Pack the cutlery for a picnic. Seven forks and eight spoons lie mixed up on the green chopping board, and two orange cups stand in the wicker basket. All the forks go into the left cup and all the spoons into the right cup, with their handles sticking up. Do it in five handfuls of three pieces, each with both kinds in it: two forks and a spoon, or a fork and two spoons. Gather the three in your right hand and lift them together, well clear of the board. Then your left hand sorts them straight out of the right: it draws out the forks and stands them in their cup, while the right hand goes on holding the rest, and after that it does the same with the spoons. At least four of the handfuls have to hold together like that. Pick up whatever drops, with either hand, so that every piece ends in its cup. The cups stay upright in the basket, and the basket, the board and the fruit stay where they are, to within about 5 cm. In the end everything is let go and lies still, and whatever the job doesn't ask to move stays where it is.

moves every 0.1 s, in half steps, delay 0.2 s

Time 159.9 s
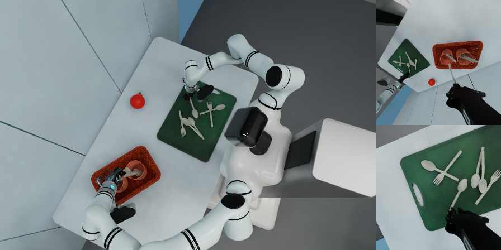C574 R502821383499600504426502433017e552719391 L428753277491584554413519455001e479665208

R504502499499556503500
R503502497500508500500
hold
hold
hold
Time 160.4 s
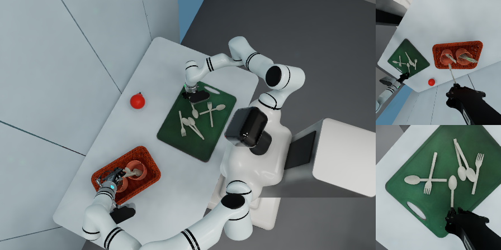C574 R502822383499600505405500469017e553721390 L428753277491584554413519455002e479666209

hold
L503512501
L503524503
L512546504
L515558505
L517564506
L515562507
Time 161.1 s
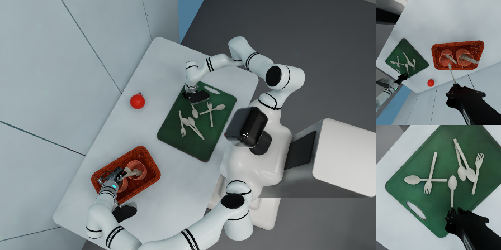C574 R502822383499600505405500469017e553721389 L428760278490584554412518455001e478669209

R502506499 L515562507
R505512496 L515564507
R508520493 L517564506
R508526493 L515558505
R507518495 L510538503e499534496
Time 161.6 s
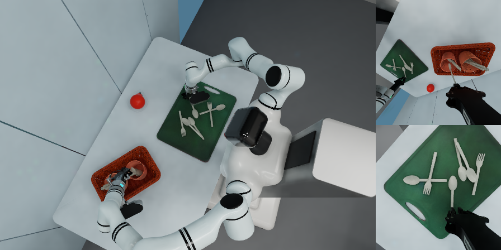C574 R502823382498600505405500468017e553722389 L431775280490584554412518455002e476677209

R506514498 L508532504e500532496
R504512500 L509534501
R504512500 L511532502
R503510501 L506524504
R502508499 L505518502
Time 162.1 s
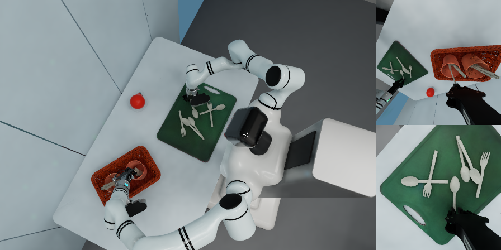C574 R503827382498600505405500469017e553724387 L432784281490584554412518455002e475684209

R502506499 L504516500
R503504501 L504516500
R503504501 L506516500
R503504501 L506516500
R503504501 L504514499
